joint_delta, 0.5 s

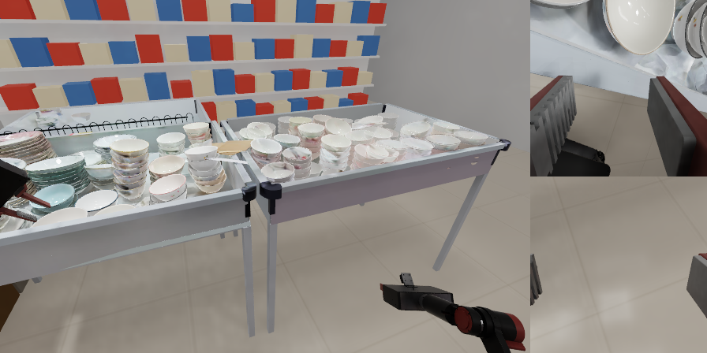R joints 113 -77 -85 -76 17 52 -8, 615 -409 -115, 75 -1 -67, -2 -100 -1, 70. L joints -147 -61 80 -79 -45 116 -44, 593 557 203, 45 -37 -82, 55 -61 57, 35. Torso joints 397. Base. Camera 100 -2 582, 87 0 -50, 0 -100 0

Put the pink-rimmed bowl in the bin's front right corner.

L500500500500500500500499 B524493477
